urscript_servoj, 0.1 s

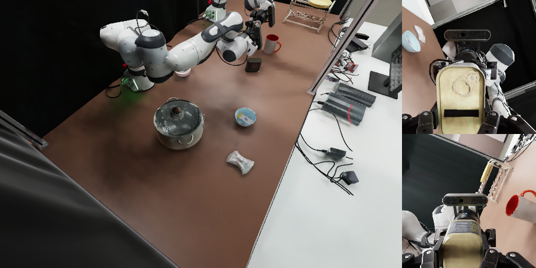R joints -36 82 86 -118 32 170 -52, 516 -6 283, -2 100 -4, 38 -3 -92, 53. L joints -25 24 -5 -120 -114 106 80, 484 12 269, 1 -100 3, -38 3 92, 57. Camera 836 -1125 857, -29 46 -84, 85 53 0
servoj([-0.6366, 1.4347, 1.4966, -2.0588, 0.5636, 2.9625, -0.9107]) # right
rq_move(103) # right
servoj([-0.4336, 0.4195, -0.0859, -2.0958, -1.9835, 1.8574, 1.3990]) # left
rq_move(92) # left

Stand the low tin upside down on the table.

servoj([-0.6427, 1.4294, 1.4941, -2.0637, 0.5634, 2.9507, -0.9086]) # right
rq_move(221) # right
servoj([-0.4370, 0.4192, -0.0848, -2.0944, -1.9856, 1.8569, 1.4094]) # left
rq_move(19) # left
